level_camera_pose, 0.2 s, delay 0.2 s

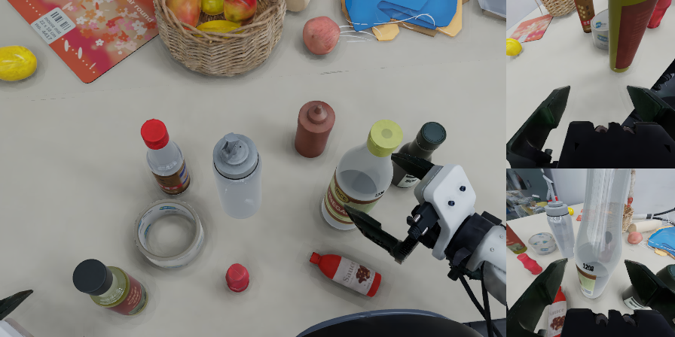R 141 536 196, -71 30 64, 68 1 74, 82. L -242 614 51, 40 59 70, 76 22 -61, 82. Camera 668, 0 93 38, 100 0 0
R535634299429530564568501574082 L439653263540559570576522439082

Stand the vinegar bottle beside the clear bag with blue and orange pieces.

R533636301430530565568501573082
